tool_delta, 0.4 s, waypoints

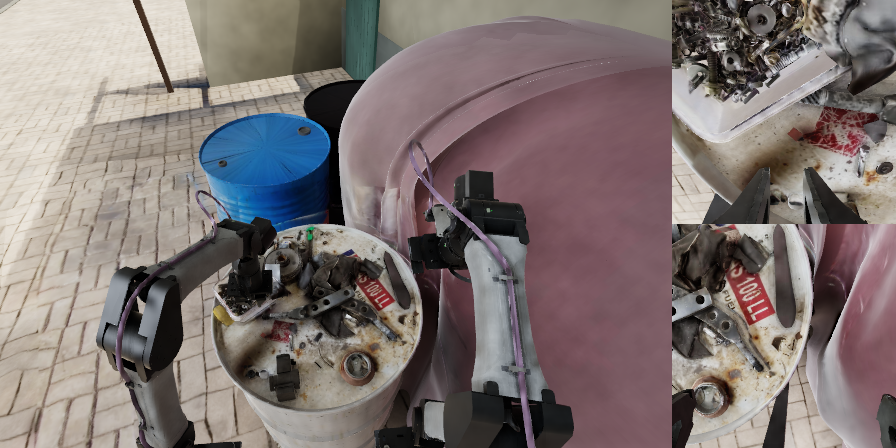R 199 536 415, -6 90 44, 100 2 9, 90. L -217 728 431, -5 100 -5, 99 6 14, 17. Camera 834, -1 72 70, 100 2 0

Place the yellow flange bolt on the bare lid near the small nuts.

L541446514505494507498
